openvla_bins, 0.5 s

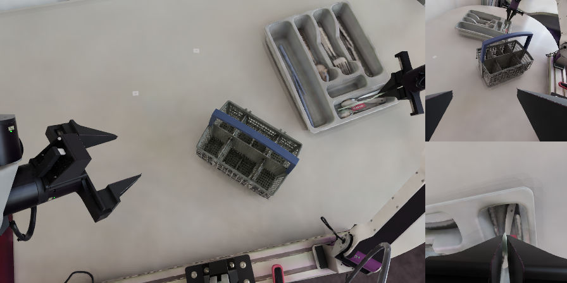R 478 -134 768, -28 18 94, 16 98 -14, 4. L -157 29 476, 59 -21 78, 57 79 -22, 87. Camera 761, 0 -26 -97

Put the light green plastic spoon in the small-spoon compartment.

128 127 128 128 128 128 0 128 128 128 128 128 128 255
